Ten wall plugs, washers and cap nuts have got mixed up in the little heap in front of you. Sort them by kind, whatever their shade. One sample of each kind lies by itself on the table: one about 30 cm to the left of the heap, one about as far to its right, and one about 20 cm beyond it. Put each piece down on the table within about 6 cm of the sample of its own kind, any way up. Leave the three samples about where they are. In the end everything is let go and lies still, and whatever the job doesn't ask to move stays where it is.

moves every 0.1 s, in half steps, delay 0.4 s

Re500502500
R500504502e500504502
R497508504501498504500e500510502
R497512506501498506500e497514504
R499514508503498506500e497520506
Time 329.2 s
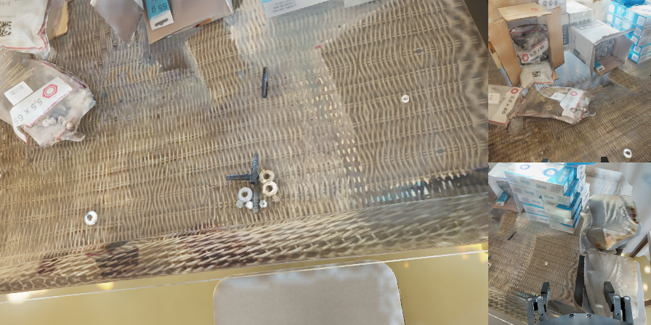C567 R554595290466558574590499543070e562601178 L337626276526559577595500468069e353591154

R497518510503496506500e497526508
R492522511503496508500e496530512
R488524515505494511500e496532514
R485526518505492511500e494536515
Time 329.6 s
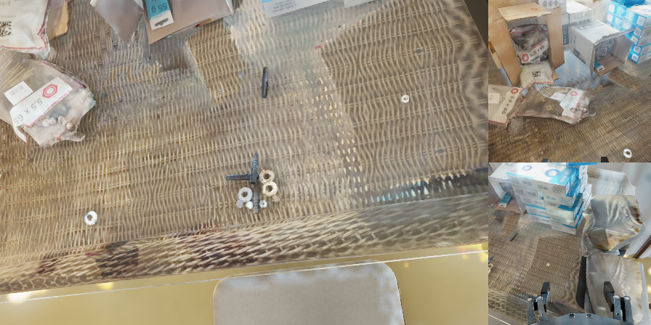C567 R553597291463557574590501544070e562603179 L337626276526559577595500468069e353591154

R481528520504492513500e495540520
R473528523506490513500e493544523
R466532528506488513500e492546527
R460532531506486513500e492546531
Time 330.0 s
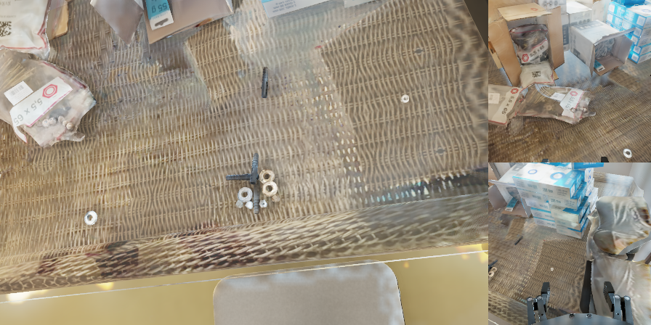C567 R551602294457553573588506547070e561609182 L337626276526559577595500468069e353591154

R451530532508484513500e489548535
R443528535508482513500e489548539
R433526535508480513500e488548545
R425522536510478513500e487546551
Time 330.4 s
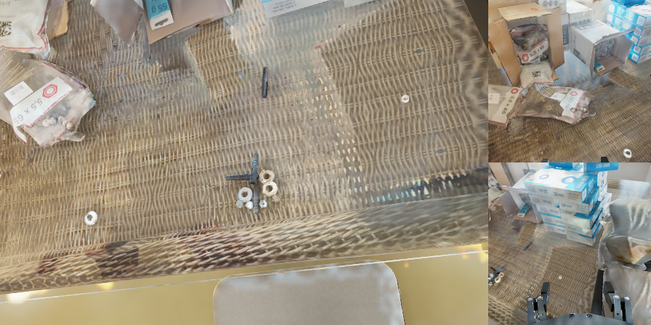C567 R546609299447546571583511554070e560617187 L337626276526559577595500468069e353591154

R414518537512476514500e485546554
R404516536513472510500e486542561
R395510534513470508500e485538567
R387504531513468508500e484536571
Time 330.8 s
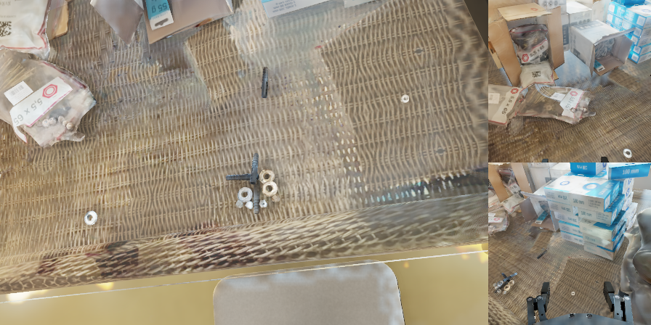C567 R533616306434537566574514566070e558627195 L337626276526559577595500468069e353591154

R380500524513466506500e484532575
R375496517516464502500e482526576
R369492511518462500500e481520580
R367488502518462498500e481514582
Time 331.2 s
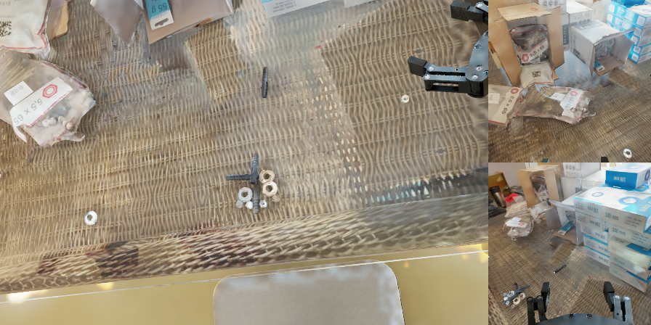C567 R513620313420528554558512580070e555635207 L337626276526559577595500468069e353591154

R368488492521462495500e479508582
R369488482523460493500e479502584
R370492475521458491500e478496586
R376496465524458487500e480488588
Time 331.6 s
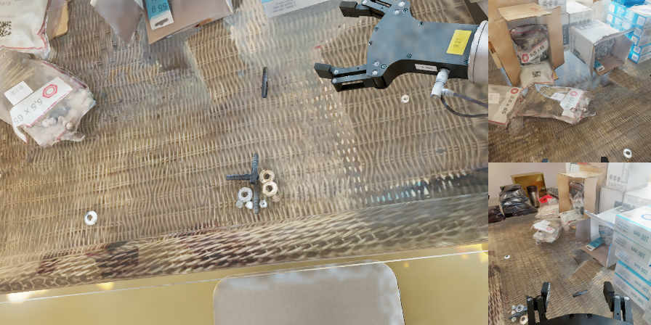C567 R487620316409523534536503593070e552639223 L337626276526559577595500468069e353591154

R385500458526458485500e481482584
R393506453526458483500e479476582
R404514451527460479500e479470580
R414524448527460477500e481464578
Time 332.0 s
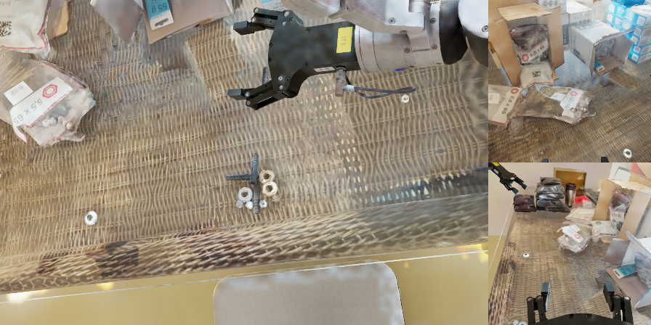C567 R461620312404525510507487599070e548639239 L337626276526559577595500468069e353591154

R428532448528462475500e482458572
R442540450528464473500e483454568
R456546454530464474500e483452564
R469554462530464472500e484448560
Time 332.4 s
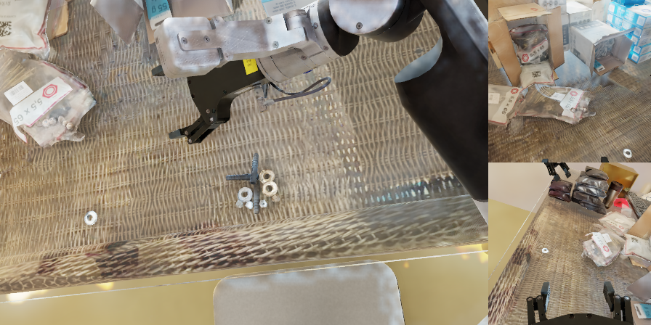C567 R439623302408538488476470592070e544635255 L337626276526559577595500468069e353591154

R484558470528466469500e484444556
R497560477526470469500e485442550
R508560487526472469500e486442545
R519562494526474469500e486442541
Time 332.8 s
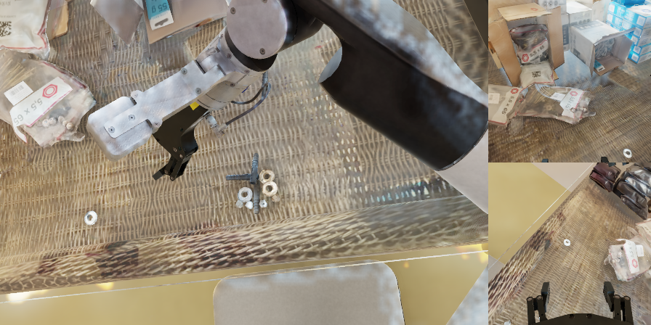C567 R428633292423558476447461575070e541625269 L337626276526559577595500468069e353591154

R528558504526476469500e489440535
R537556513524478469500e490442531
R544552520524480469500e490442527
R549546525522482471500e491444523
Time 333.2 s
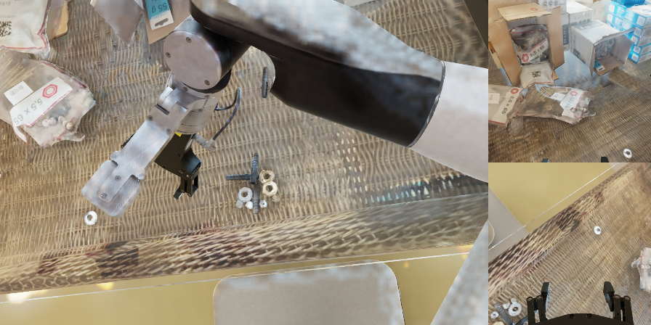C567 R429646287443578474424463553070e538614278 L337626276526559577595500468069e353591154

R551538529520482472500e491448519
R552534533520486474500e492452515
R552528533517488476500e492454511
R550522531515490478500e493458509
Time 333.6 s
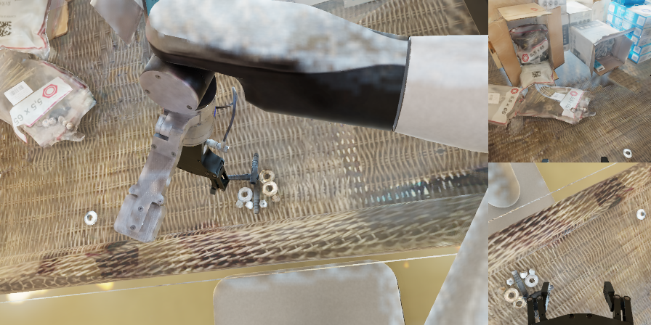C567 R436658290466592481410474535070e536603284 L337626276526559577595500468069e353591154

R546516532515492480500e493464507
R543512528513492482500e493468505
R535510525510494485500e493474505
R527506522508496489500e496480503
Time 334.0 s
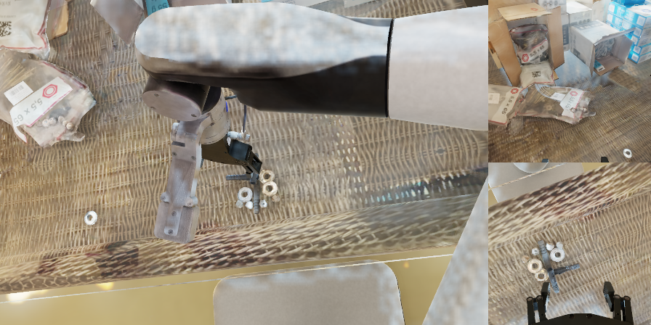C567 R447665296484598491403487523070e535594287 L337626276526559577595500468069e353591154

R520504515505496491500e496486501
R513502510503498494500e498490502
R505500505e498496500
hold
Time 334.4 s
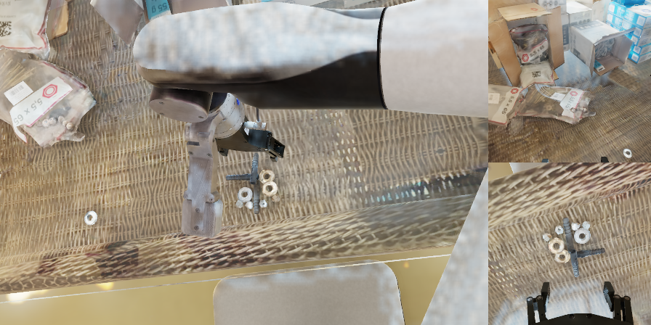C567 R455667301496600498402497517070e534588288 L337626276526559577595500468069e353591154

hold
hold
hold
R496506499500500500460
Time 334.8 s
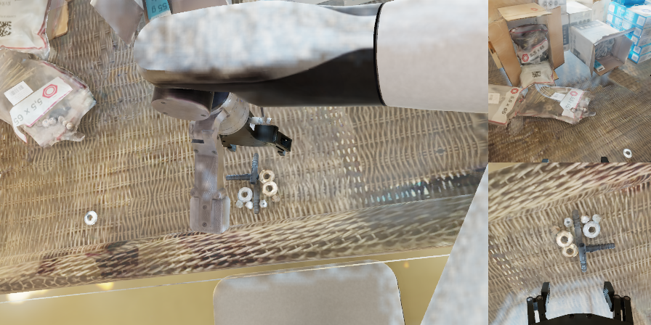C567 R457668302500600500401500516070e534586288 L337626276526559577595500468069e353591154

R490512497500500500460
R489518494500500500464e481476508
R489518494500500500483e477466509
R494514503502500498494
R490514501
R492512497e479476505
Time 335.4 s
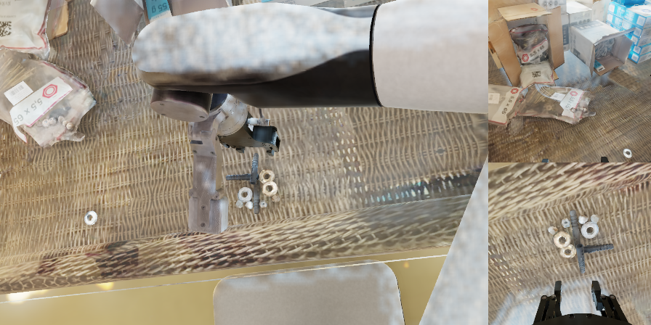C567 R456669302499600499401499516034e533586289 L337626276526559577595500468069e353591154

R497516496e479466505
R501514504
R502516502
R500518500
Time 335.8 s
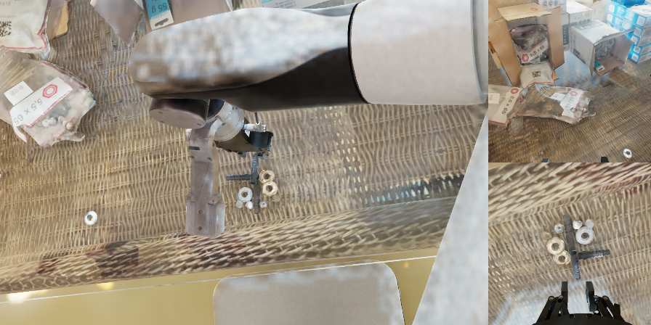C567 R454673301499600499401499517023e529582290 L337626276526559577595500468069e353591154

R500518498e481478504
R500516498e477472503
R503510506
R500510502
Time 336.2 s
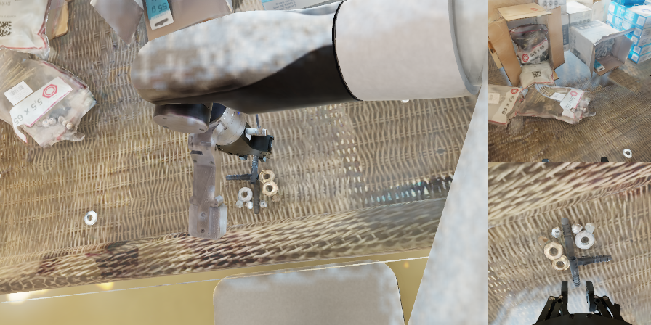C567 R454676302499600500401499516023e527579290 L337626276526559577595500468069e353591154

R498510500
R500510498e488490502
R500510498e486486502
R502508502
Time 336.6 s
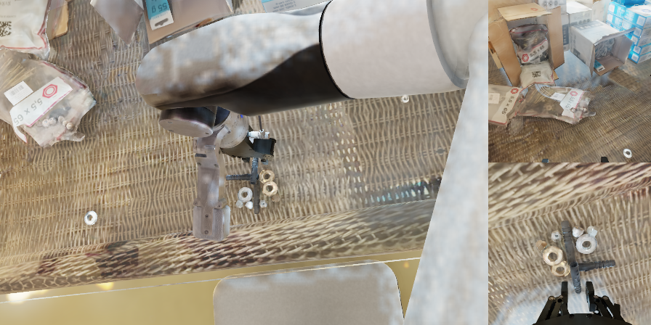C567 R454678302499600500401499516023e524576291 L337626276526559577595500468069e353591154

R500510500
R500500500
hold
hold
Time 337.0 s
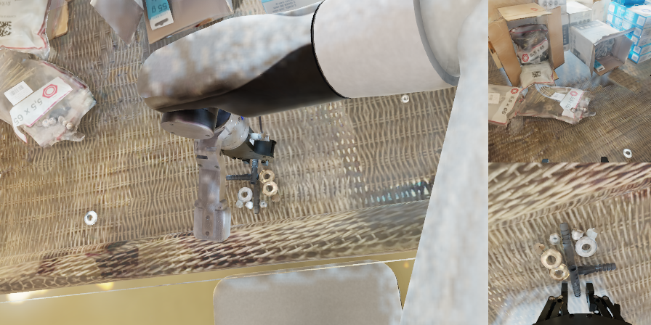C567 R454680301499600500401499516023e523575291 L337626276526559577595500468069e353591154

hold
R500502500500500500495
R500502500500500500495
R500500500500500500491
R498500500500500500491
R498500500500500500492
R500500500500500500494
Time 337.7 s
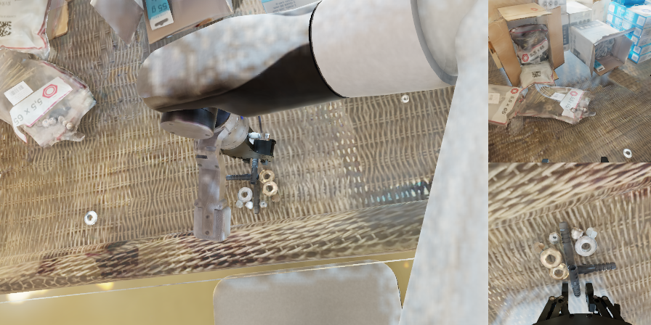C567 R454680302499600500401499516020e522575291 L337626276526559577595500468069e353591154

R500500500500500500495
R500500500500500500495
R500500500500500500495
R500500500500500500495
